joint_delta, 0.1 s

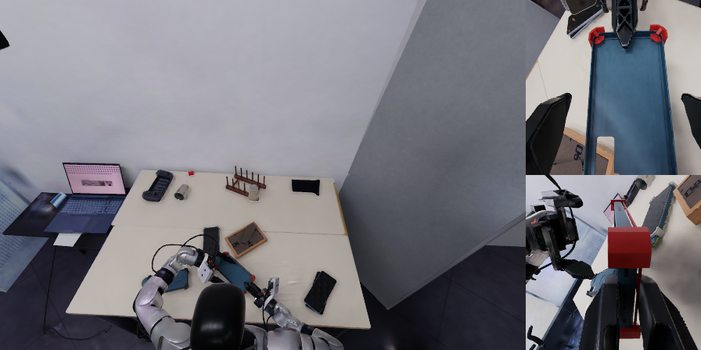R joints -9 -54 56 -25 87 -20 14, 225 -34 97, 66 75 -1, 43 -39 -82, 13. L joints -60 58 -56 20 -28 -49 -66, 260 46 134, -16 -85 -51, -59 49 -64, 82. Camera -101 -68 1036, 70 -3 -71, -2 -100 2

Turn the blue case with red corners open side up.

R500500500500500500500487 L531504514479568479570501
